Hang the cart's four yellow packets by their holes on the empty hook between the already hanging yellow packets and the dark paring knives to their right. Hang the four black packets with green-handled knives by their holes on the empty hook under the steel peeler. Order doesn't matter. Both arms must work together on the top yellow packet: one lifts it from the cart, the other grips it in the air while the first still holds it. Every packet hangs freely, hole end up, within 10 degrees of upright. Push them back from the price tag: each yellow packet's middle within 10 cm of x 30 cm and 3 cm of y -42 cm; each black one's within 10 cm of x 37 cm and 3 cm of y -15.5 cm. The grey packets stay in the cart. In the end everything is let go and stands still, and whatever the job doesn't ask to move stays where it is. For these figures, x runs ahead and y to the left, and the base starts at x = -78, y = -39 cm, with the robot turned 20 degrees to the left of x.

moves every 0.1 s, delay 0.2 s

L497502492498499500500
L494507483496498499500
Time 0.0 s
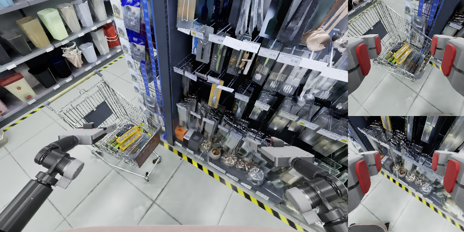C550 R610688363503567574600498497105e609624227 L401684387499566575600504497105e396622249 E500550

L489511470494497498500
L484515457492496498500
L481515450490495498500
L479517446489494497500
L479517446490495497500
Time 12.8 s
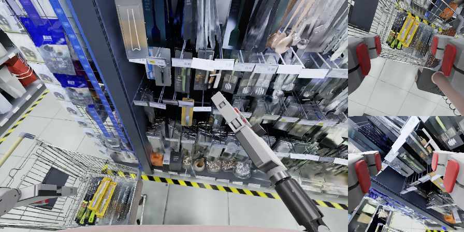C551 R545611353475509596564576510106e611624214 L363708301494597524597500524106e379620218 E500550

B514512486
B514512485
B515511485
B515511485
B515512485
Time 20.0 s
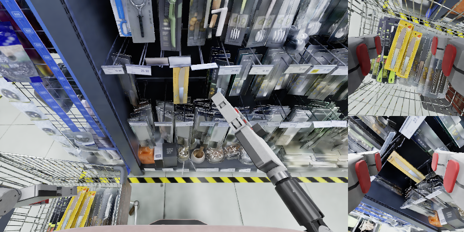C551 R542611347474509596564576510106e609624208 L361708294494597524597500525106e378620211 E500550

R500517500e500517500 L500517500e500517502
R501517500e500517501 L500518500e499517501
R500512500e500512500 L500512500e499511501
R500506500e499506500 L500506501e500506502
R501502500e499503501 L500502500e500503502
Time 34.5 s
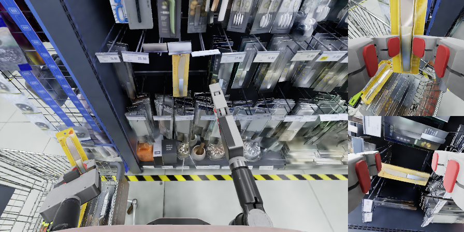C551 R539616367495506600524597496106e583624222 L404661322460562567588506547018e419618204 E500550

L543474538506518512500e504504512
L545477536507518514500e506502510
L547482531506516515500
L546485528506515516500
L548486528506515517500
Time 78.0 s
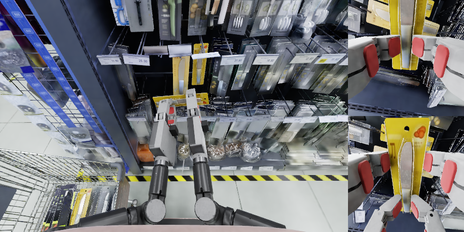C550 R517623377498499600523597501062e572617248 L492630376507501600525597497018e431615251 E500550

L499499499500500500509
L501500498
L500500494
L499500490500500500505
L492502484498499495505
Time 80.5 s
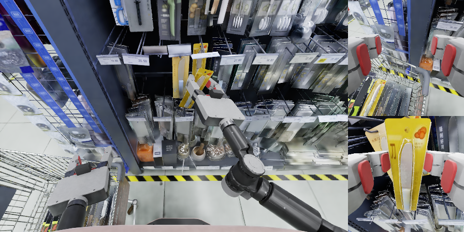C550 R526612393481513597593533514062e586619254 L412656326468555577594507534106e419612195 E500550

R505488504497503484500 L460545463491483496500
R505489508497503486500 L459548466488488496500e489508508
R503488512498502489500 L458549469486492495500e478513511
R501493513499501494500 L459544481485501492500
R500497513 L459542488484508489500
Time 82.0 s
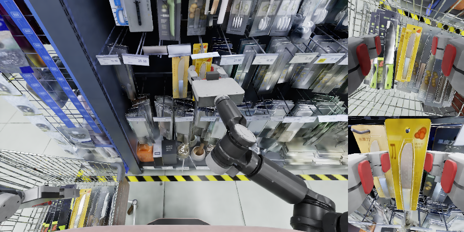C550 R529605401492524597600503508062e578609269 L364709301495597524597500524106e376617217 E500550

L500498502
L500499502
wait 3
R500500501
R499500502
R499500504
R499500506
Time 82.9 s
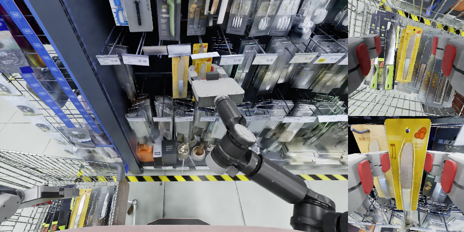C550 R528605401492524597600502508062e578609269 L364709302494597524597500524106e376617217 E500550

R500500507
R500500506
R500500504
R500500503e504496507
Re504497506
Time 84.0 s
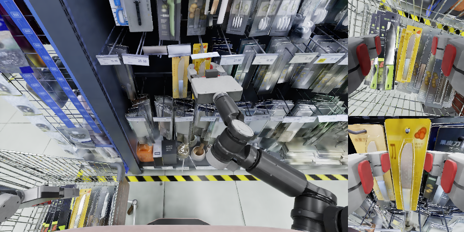C550 R528605405492524597600502508062e579607272 L364709302494597524597500524106e376617217 E500550

R500504510
R501504511502500499500
R500502511503500499500
R501502506501500500535
R501500502500500500535
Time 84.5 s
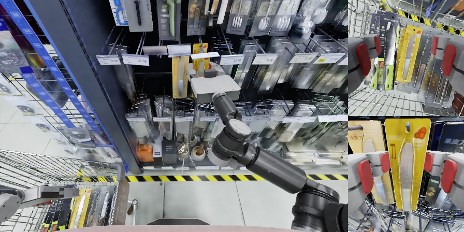C550 R528607409491522597600502509062e580606273 L364709302494597524597500524106e376617217 E500550

R500499500500500500510
hold
hold
hold
hold
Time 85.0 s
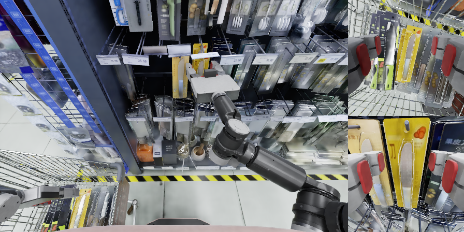C550 R528607410491521597600502509094e581606274 L364709302494597524597500524106e376617217 E500550

hold
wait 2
R501497492503500500500
R501493484506501500500
R501492479507502499500
R501492477507502499500
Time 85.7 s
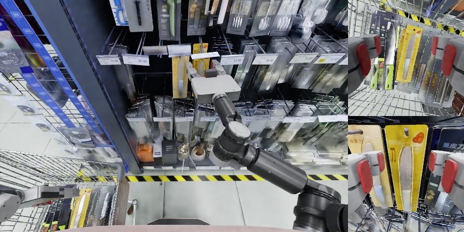C550 R528605408492518598600501508094e582607272 L364709302494597524597500524106e376617217 E500550

R500496487506501500460
R500500497504501500460e497505491
R501501503502501499482e494502494
R500502506501501500486
R500501512501500500514
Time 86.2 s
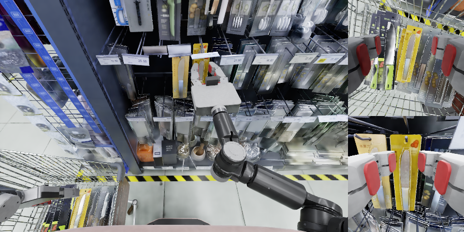C550 R529603402495507600600499505021e582611267 L364709302494597524597500524106e376617217 E500550

R500501517501500500500
R501500521
R501503524502501500500
R501501524
R500501525502500499500
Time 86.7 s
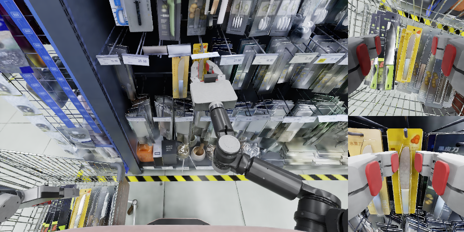C550 R529604410495505600600500505037e581608271 L364709302494597524597500524106e376617217 E500550

R500500522502501499500
R501501520502501499500
R500499514
R500499509
R499499504
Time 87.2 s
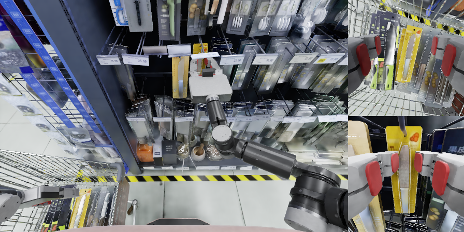C550 R530605422496502600600500504037e580599280 L364709302494597524597500524106e376617217 E500550

hold
hold
hold
hold
hold
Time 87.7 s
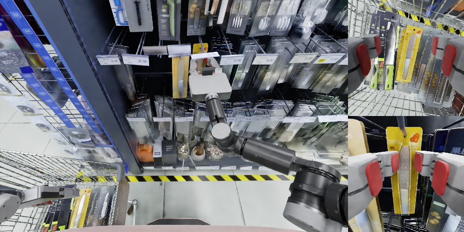C550 R530605423497501600600499503036e579597282 L364709302494597524597500524106e376617217 E500550

hold
hold
hold
hold
hold
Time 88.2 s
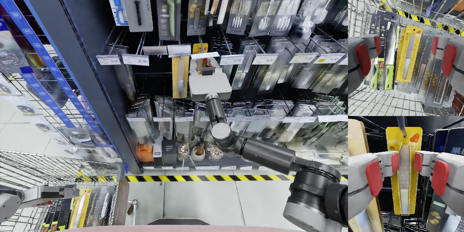C550 R530605423497501600600499503036e579597282 L364709302494597524597500524106e376617217 E500550

hold
hold
hold
hold
hold
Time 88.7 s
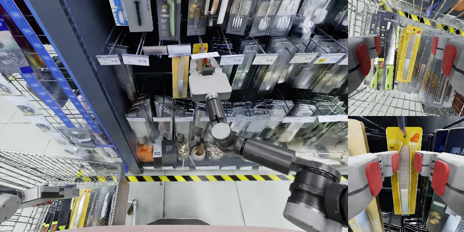C550 R530605423497501600600499503036e579597282 L364709302494597524597500524106e376617217 E500550

hold
hold
R501501492 L501501499499500500460
R501501484 L501502498499501500460
R500503467500499500500 L502504496498501500473
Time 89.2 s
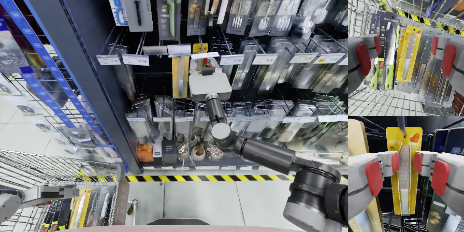C550 R529604423497501600600499503036e579598281 L364709301494597524597500524088e376617217 E500550

R501505453500498500500 L503506493497501500477
R501508446499498501500 L504509492497502500510
R501507443499498501500 L505511490496503500500
R502508445499498504500 L505513487494504500500
R503508445499498507500 L506515486494504500500e505503507
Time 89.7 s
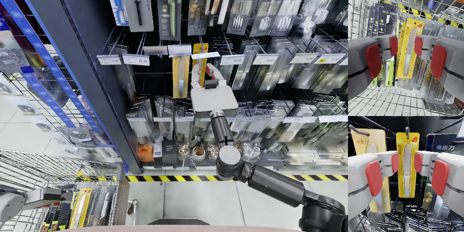C550 R529606398493501600600499507036e585614263 L366713297495598519598501521037e376617218 E500550

R504508463498499514540e499516454 L507516485494504500505e507504506
R506508481497501521540e491509463 L508516485494504500500
R509508488497502522540 L507516486494504500500
R507506489498501522530 L507517485493504500500
R506506489498501522511 L506518486494503501500
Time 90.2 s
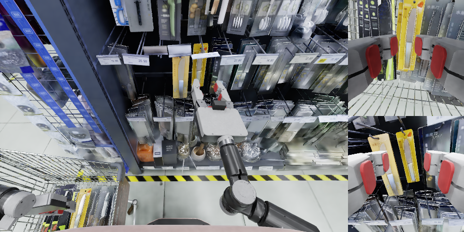C550 R532610380493502600595529507094e587622244 L369722289495600507599504513039e377618221 E500550

R506506489497502522500e494502478 L505518489496503501500
R506505489497502522500e493502477 L504518490496502500505
R507506489497501522500 L502517494497501500500
R506506489498501522500 L501515497
R506505489498502522500 L501514497499501500500
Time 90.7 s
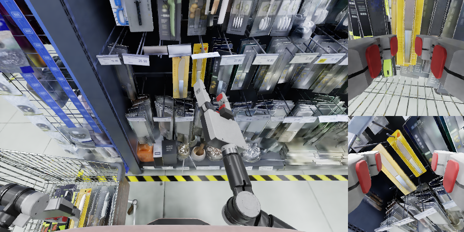C550 R534612375494503600577564503106e586623236 L371731283494600499599506508041e378619224 E500550

R506505489497501522500e498500482 L500512498
R505505489498501522500e499500480 L500510499500501500505
R507507489498502521500 L500509499500500500505
R506506489497501520500 L500507500
R504503492498500514500 L500504500
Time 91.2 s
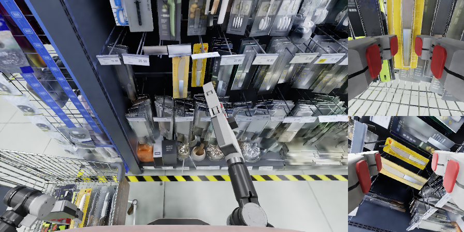C550 R538615369495504600542591498106e587624228 L371738282495600498600505507041e378619226 E500550

R503502495499501508500 L500502500
R501501497500501504500e496499493
Re497499494
L500500501500500500505
hold
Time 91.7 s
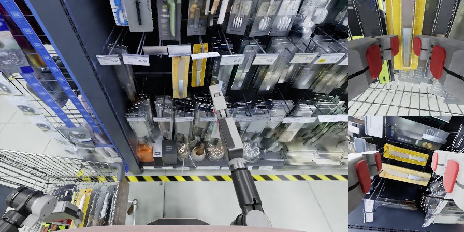C550 R539616366495505600524597497106e588624224 L371740282495600498600505507038e379619226 E500550

hold
hold
hold
L500500500500500500505
L500500500500500500505
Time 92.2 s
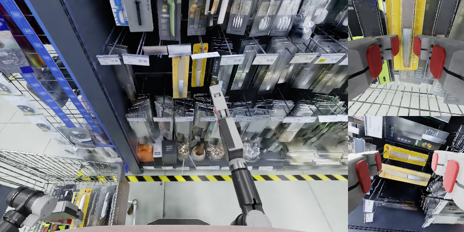C550 R540616366495505600523597496106e588624224 L371740282495600498600506507036e379619227 E500550

hold
hold
hold
hold
L501501500
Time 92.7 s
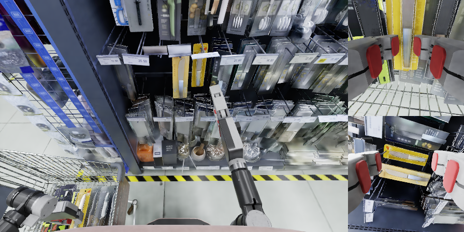C550 R540616366495505600523597496106e588624224 L371740282495600498600506507037e379619227 E500550

L501502500
L500502500
L501502500500500501500
L501502500
L501502500
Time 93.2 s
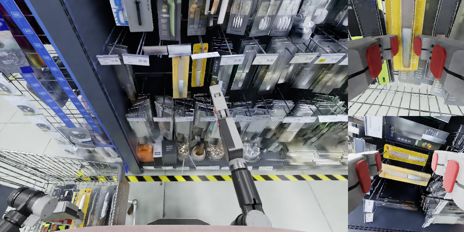C550 R540616366495505600523597496106e588624224 L371741282494600498600506507035e379620227 E500550

L501502500500500501500
L501503500
L502503500
hold
L500501500
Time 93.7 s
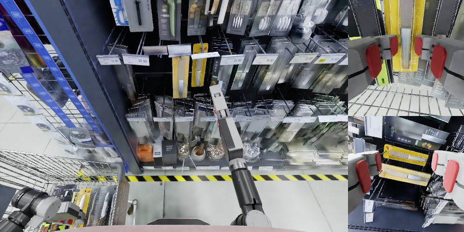C550 R540616366495505600523597496106e588624224 L372742282493600498600507506039e380620227 E500550

L500502500
L500503500
L500502500
L500502500500500501495
L500503500
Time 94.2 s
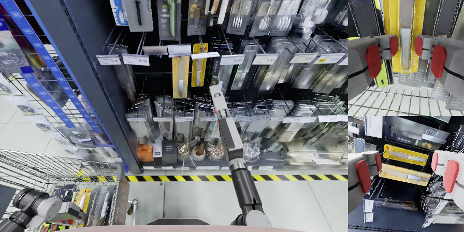C550 R540616366495505600523597496106e588624224 L372743282493600498600507506040e380620227 E500550

hold
hold
L500501500
L500502500
hold
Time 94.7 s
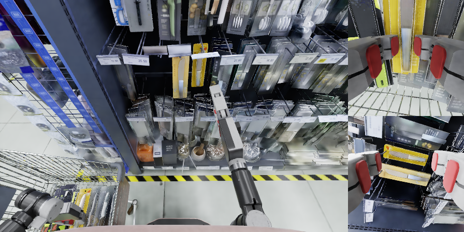C550 R540616366495505600523597496106e588624224 L372744282492600498599508506036e381620227 E500550

L500501500
L500501500
hold
hold
hold
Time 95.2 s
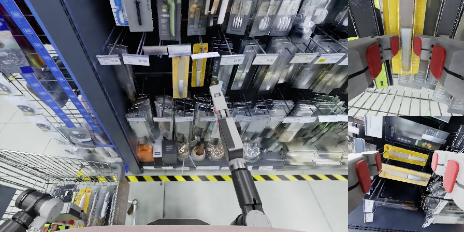C550 R540616366495505600523597496106e588624224 L372745282492600498599508507037e381620228 E500550

hold
hold
hold
hold
hold
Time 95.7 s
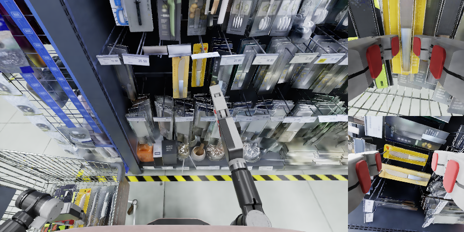C550 R540616366495505600523597496106e588624224 L372745282492600498599508507035e381620228 E500550

L500501500500500500494
L500501500500500500494
hold
L500500500500500500495
L500501500500500500492
hold
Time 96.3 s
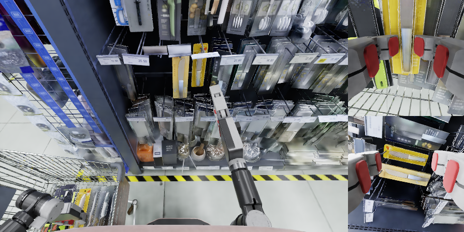C550 R540616366495505600523597496106e588624224 L372745282492600498599508507025e381620228 E500550

hold
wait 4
L500498500
L501497501
L500494498
L500490495
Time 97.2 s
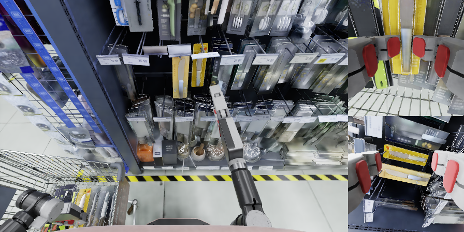C550 R540616366495505600523597496106e588624224 L372745282492600498599508507017e381620227 E500550

L501484494
L501479494
L501476494
L501474495
L501486498
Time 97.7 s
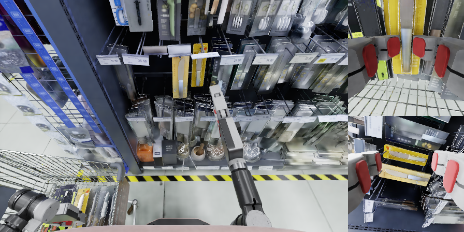C550 R540616366495505600523597496106e588624224 L373737280493600498600507507017e381620223 E500550

L500497500
hold
hold
hold
hold
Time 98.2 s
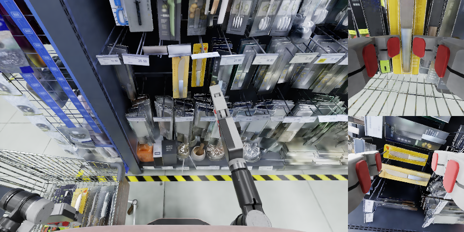C550 R540616366495505600523597496106e588624224 L373732279493600498599507507018e381619220 E500550

L499497499501497501500
L499494499502494502500
L499488497504488503500
L498483494506483505500
L498481493507481506500
L498479494508479506500
L502475499510480507500
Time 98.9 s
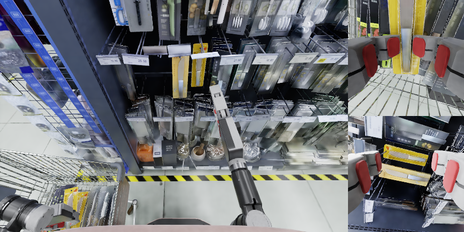C550 R539616366495505600523597496106e588624224 L371725277485599504595513529018e388620214 E500550

L505471503512482507500
L512465510514484508500
L515459515515486509500e550487481
L521456522516491509500
L524452528517494511500
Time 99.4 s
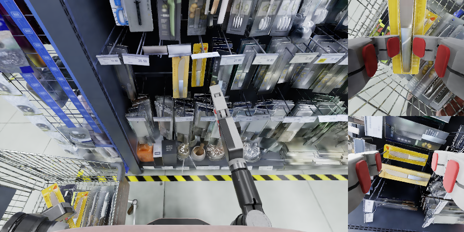C550 R540616366495505600523597496106e588624224 L373709280467593518576515563018e409617202 E500550

L528454533516498509500e509494491
L529455535515502509500e494503499
L530457539513508508500
L532459541510512507500
L533462542508515506500
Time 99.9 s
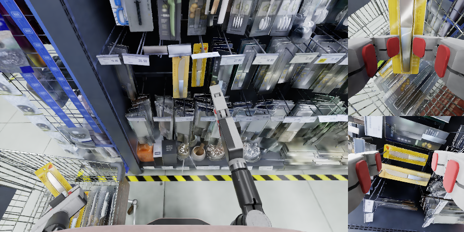C550 R540616366495505600523597496106e588624224 L386683298451576543571506570018e420613197 E500550

L534463543507517505500e491509510
L533463543507518505500e491509512
L534464544507519506500
L537467542506518508500
L540468541506518509500
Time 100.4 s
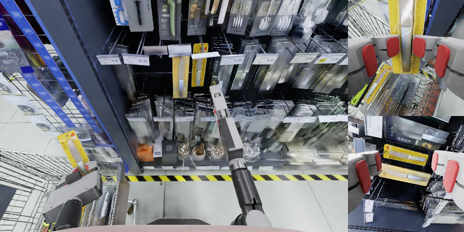C550 R540616366495505600523597496106e588624224 L406661323462561570590507543018e418617202 E500550

L544472539507518511500
L546476536507517514500e506503513
L546480532506516516500e509501512
L547485528505515516500
L546486528506515517500
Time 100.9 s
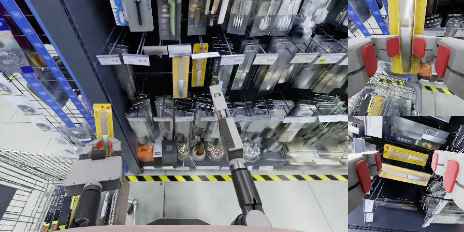C550 R540616366495505600523597496106e588624224 L428647341476546586596523515017e418620210 E500550

L547486528506516517500
L547485528506515517500e505502519
L547485528506515517500e507501520
L544487525506513518500
L542488523507511519500
